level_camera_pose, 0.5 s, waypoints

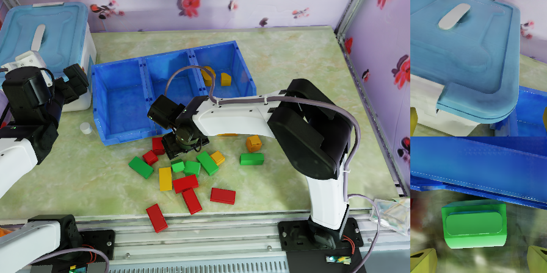R -60 693 367, -14 95 29, 89 -1 46, 64. L -371 509 457, -26 33 91, 91 -22 35, 93. Camera 707, 0 87 50, 100 0 0
R485673342486595529589499546064 L407627364474533591591478535093

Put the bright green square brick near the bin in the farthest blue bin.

R483668343482592535588499547063
